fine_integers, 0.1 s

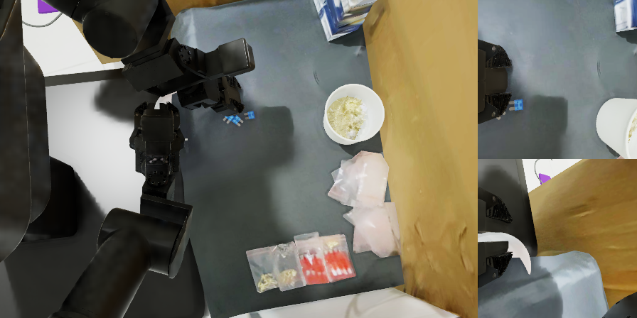R 68 152 -19, -3 80 -60, 98 -9 -17, 10. L 224 145 15, 48 1 -88, 3 -100 1, 0. Camera 197 -132 946, 2 17 -99, 99 -12 0
6774,15233,-1908,-17745,-14842,-7094,1037,22440,14469,1500,30411,578,7705,0

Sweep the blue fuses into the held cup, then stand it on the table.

6780,15207,-1923,-17733,-14848,-7118,0,18856,14466,1407,30455,522,7651,0
